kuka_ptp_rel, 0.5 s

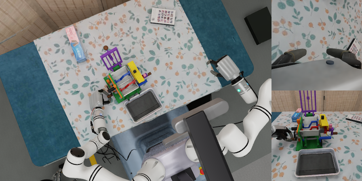R joints 22 -65 -26 -91 -81 107 2, 310 -375 200, 39 43 -81, 86 15 49, 39, tips -11 67 131, -10 128 138, -17 87 81, -34 86 77, -53 91 74. L joints -54 -84 -3 -90 26 47 5, 421 162 37, -9 -67 -74, 96 13 -24, 14, tips -5 76 132, -3 116 139, 7 85 85, 25 87 81, 44 93 78. Camera 255 77 1385, 10 -5 -99, -44 -90 0

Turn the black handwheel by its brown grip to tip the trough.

R: GRIP(45.5)
L: PTP_REL {A1 -0.43, A2 -0.03, A3 -0.39, A4 2.02, A5 0.02, A6 -2.05, A7 -0.60}
L: GRIP(0.0)
